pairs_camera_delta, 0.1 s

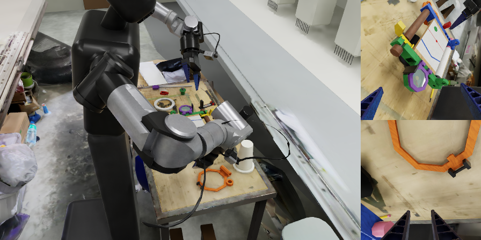R 54 159 1135, -29 54 79, -20 77 -60, 28. L 56 -156 1370, 11 95 -30, -40 -24 -89, 101. Camera 905, 0 -79 -62

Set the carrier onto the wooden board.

R: position x=-9 y=+14 z=-13 rotation rx=-1.7 ry=-9.7 rz=-13.5 grip=-1 | L: position x=+6 y=-35 z=+29 rotation rx=-7.3 ry=-13.6 rz=+1.3 grip=+1
